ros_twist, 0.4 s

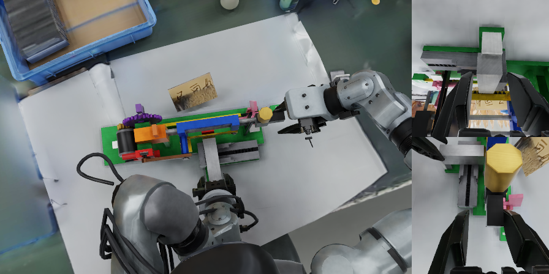R 262 -179 119, 6 69 -72, 99 -12 -4, 34. L 200 -26 65, 53 -10 -84, 16 99 -2, 36. Camera 155 4 824, 17 -5 -98, -30 -95 0

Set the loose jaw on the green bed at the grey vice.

right_twist: {linear: {x: -0.009, y: -0.067, z: 0.045}, angular: {x: 0.04, y: -0.03, z: -0.15}}
right_gripper: {position: 0.033}
left_twist: {linear: {x: -0.001, y: -0.034, z: 0.088}, angular: {x: -0.16, y: 0.17, z: 0.01}}
left_gripper: {position: 0.036}
